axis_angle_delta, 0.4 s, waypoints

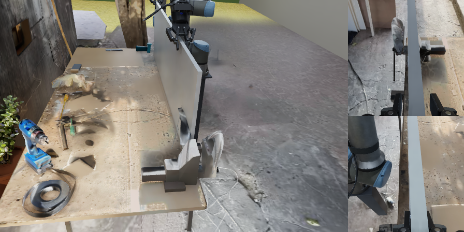R 268 95 407, 5 63 -77, 100 -7 0, 18. L 332 1030 413, 5 70 -71, 100 -7 0, 39. Camera 681 2200 804, -23 -82 -53, -97 24 6

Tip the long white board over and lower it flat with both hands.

right position: -0.1 0.3 1.2; rotation: 1.00 -0.05 0.01 1.4; gripper: 0.0
left position: -0.2 -1.9 0.2; rotation: 0.91 0.06 0.41 1.1; gripper: 3.9
